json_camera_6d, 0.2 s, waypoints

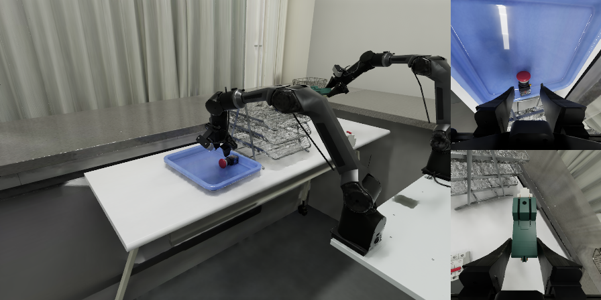R 505 -287 1299, -64 54 55, -3 -74 68, 43. L -15 -2 991, 4 68 73, -65 -54 54, 53. Camera 472, 0 -92 -39
{"right": {"position": [0.505, -0.287, 1.299], "rotation": [-0.769, -0.412, -0.489, -0.034, -0.737, 0.675], "gripper": 0.043}, "left": {"position": [-0.015, -0.002, 0.991], "rotation": [-0.758, 0.498, -0.421, -0.651, -0.536, 0.537], "gripper": 0.053}}

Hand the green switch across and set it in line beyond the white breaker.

{"right": {"position": [0.527, -0.201, 1.338], "rotation": [-0.767, -0.506, -0.394, -0.090, -0.524, 0.847], "gripper": 0.026}, "left": {"position": [-0.001, -0.006, 0.990], "rotation": [-0.746, 0.541, -0.388, -0.657, -0.503, 0.561], "gripper": 0.052}}
